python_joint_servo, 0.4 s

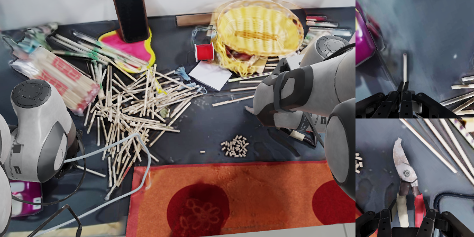R joints 14 16 -16 -147 13 161 -66, 444 -297 15, 0 0 -100, 78 -62 0, 54. L joints 22 10 -19 -156 15 162 -78, 384 262 13, -4 2 -100, 91 -41 -4, 5. Camera 30 29 1027, 41 -3 -91, -8 -100 0
right.servo_j([0.247, 0.271, -0.285, -2.562, 0.221, 2.808, -1.156])
right.gripper.move(0.054)
left.servo_j([0.381, 0.175, -0.333, -2.720, 0.257, 2.832, -1.355])
left.gripper.move(0.005)

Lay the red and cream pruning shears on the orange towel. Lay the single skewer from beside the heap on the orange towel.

right.servo_j([0.282, 0.188, -0.332, -2.578, 0.149, 2.745, -1.101])
right.gripper.move(0.015)
left.servo_j([0.407, 0.090, -0.382, -2.737, 0.147, 2.763, -1.274])
left.gripper.move(0.000)
